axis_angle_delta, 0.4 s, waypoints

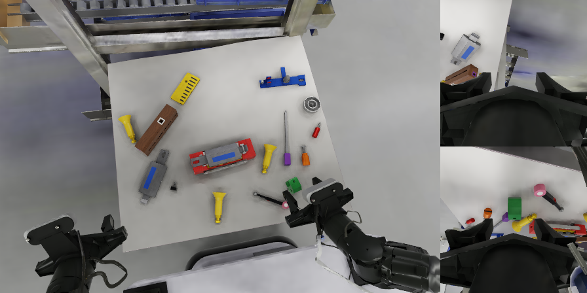R 206 -134 61, 69 16 -71, -22 98 0, 69. L 204 340 148, 55 12 -83, -21 98 0, 63. Camera 161 84 750, 27 -6 -96, -19 -98 1

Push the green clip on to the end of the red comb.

right position: 0.3 -0.1 -0.7; rotation: -0.46 0.01 -0.89 0.7; gripper: 3.8
left rotation: -0.45 -0.17 -0.88 0.3; gripper: 6.3
